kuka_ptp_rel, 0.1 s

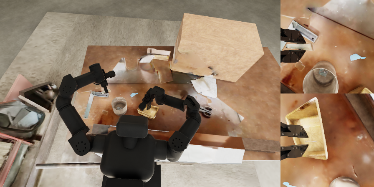R joints -78 -39 98 -98 11 5 77, 435 -89 54, 0 0 -100, 52 85 0, 21. L joints -119 40 -128 -88 62 61 -46, 509 282 169, 0 0 -100, -87 -50 0, 19. Camera -150 -45 1297, 51 2 -86, 8 -100 2

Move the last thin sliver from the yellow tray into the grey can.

R: PTP_REL {A1 0.48, A2 0.25, A3 0.29, A4 0.50, A5 0.35, A6 -0.08, A7 -0.60}
R: GRIP(21.7)
L: GRIP(0.0)
